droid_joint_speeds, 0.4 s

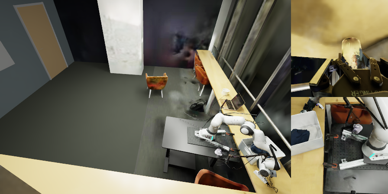R joints -27 53 -17 -91 79 116 -134, 613 -323 35, 56 51 -65, -65 76 3, 62. Camera -586 -1396 1734, -21 75 -63, 96 27 0

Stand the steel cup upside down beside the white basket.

[0.00, 0.02, 0.01, 0.01, 0.01, 0.01, -0.01, 0.75]
